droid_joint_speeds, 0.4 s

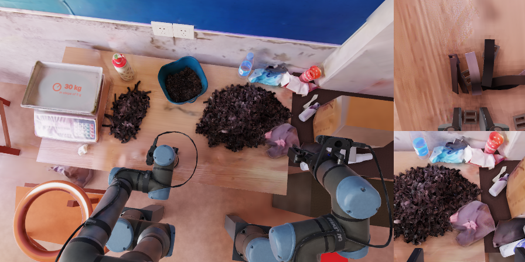R joints -72 -54 -111 -78 83 16, 372 -329 425, 49 -1 -87, -1 -100 0, 87. L joints -91 -86 -147 -38 89 -82, 303 128 13, 0 0 -100, 99 -15 0, 21. Camera 210 3 1254, 21 3 -98, 13 -99 0

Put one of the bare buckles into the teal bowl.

[0.00, 0.00, 0.00, 0.00, 0.00, 0.00, 0.00, 0.00, 0.08, 0.03, -0.11, 0.00, 0.00, 1.00]
